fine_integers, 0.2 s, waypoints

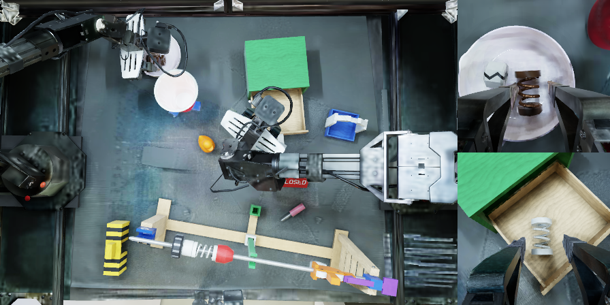R 132 -96 60, 57 -39 -72, -57 -82 0, 39. L 286 187 23, -2 -37 -93, -100 5 1, 31. Camera -9 -22 846, 7 2 -100, 1 -100 -2
13196,-9558,5961,26005,-8209,10456,3901,28641,18714,2291,19578,-20544,3714,3096

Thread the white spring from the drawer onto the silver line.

14739,-10477,4345,25977,-8246,10443,3908,28835,19222,7280,19624,-20493,3810,3120
